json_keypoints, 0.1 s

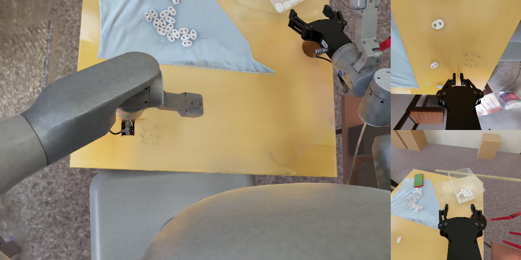R 471 -219 153, 82 14 -56, 17 -99 1, 69. L 284 150 14, 0 1 -100, -100 -2 0, 14. Camera 134 183 869, 14 -20 -97, -4 -98 20
{"right": {"points": [372.8, -235.3, 219.8, 463.5, -175.0, 152.4, 478.8, -263.1, 153.5]}, "left": {"points": [284.3, 149.7, 134.0, 267.4, 150.2, 14.0, 300.9, 150.8, 13.9]}}

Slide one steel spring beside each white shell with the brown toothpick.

{"left": {"points": [284.5, 149.1, 131.1, 268.3, 149.1, 11.1, 300.5, 149.8, 11.1]}}
